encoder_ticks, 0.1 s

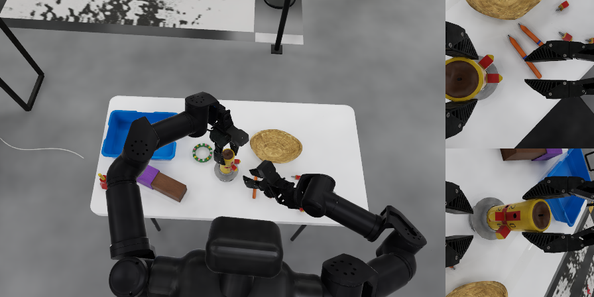R joints -43 -57 64 -126 -72 41 -19, 426 -46 145, 46 53 -72, 76 -65 1, 31. L joints 82 159 64 -68 28 -2 -71, 484 45 176, -17 -19 -97, -75 66 1, 56. Camera -26 35 1298, 44 3 -90, 9 -100 1
1560,1400,2778,616,1226,2516,1830,31,2978,3857,2774,1279,2372,2028,1244,56

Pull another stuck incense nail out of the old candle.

1539,1442,2774,632,1208,2540,1810,32,2978,3857,2774,1279,2372,2028,1244,43
